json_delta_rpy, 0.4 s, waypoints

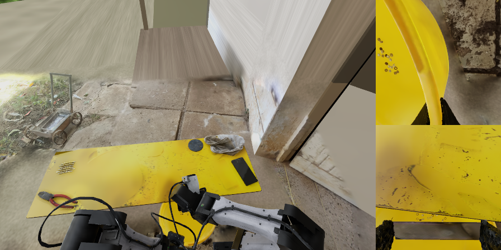R 203 -39 83, 59 12 -80, 20 -98 0, 77. L 53 16 -34, 40 -20 -90, -85 30 -44, 8. Camera -101 -18 868, 67 -2 -74, -3 -100 0

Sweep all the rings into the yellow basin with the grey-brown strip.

{"right": {"position": {"x": -0.7, "y": -8.5, "z": 4.2}, "rotation": {"roll": -0.3, "pitch": -0.8, "yaw": -1.0}, "grip": 0.40}, "left": {"position": {"x": -0.2, "y": 0.4, "z": -0.5}, "rotation": {"roll": -0.3, "pitch": 0.1, "yaw": 0.2}, "grip": 0.00}}
